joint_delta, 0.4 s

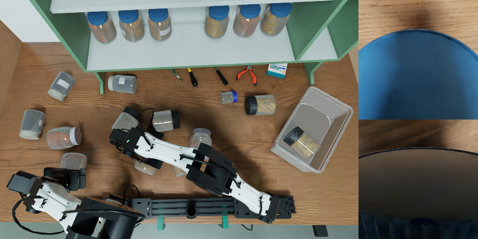R joints 66 139 114 -69 0 88, 187 161 35, -2 -6 -100, -38 -92 6, 83. L joints 70 68 35 -42 22 -108, 129 437 95, 44 12 -89, 3 99 15, 84. Camera 22 34 916, 35 1 -94, -1 -100 -2

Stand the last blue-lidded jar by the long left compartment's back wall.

R509404478496595478485 L385406527497449588484
